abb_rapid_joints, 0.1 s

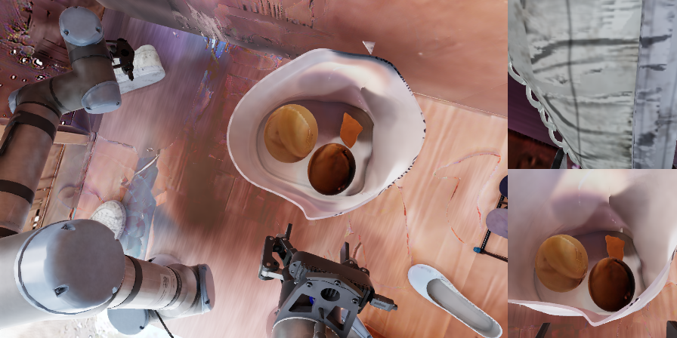R joints -41 -55 -110 -86 70 44, 376 -122 416, 47 1 -88, 1 -100 0, 87. L joints -57 -118 -99 -51 120 91, 519 552 79, -25 43 -87, -84 -54 -3, 68. Camera 480 -43 899, -7 10 -99, 31 -94 -12
T_ROB_R: MoveAbsJ [-41.3,-54.9,-109.7,-85.8,69.7,44.4], vmax, fine, tool0;
T_ROB_R: g_MoveTo 87.3;
T_ROB_L: MoveAbsJ [-56.7,-117.8,-98.7,-51.3,119.9,90.8], vmax, fine, tool0;
T_ROB_L: g_MoveTo 68.3;

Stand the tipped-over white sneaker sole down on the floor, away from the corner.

T_ROB_L: MoveAbsJ [-57.3,-116.5,-98.6,-52.7,120.3,90.1], vmax, fine, tool0;
T_ROB_L: g_MoveTo 28.7;
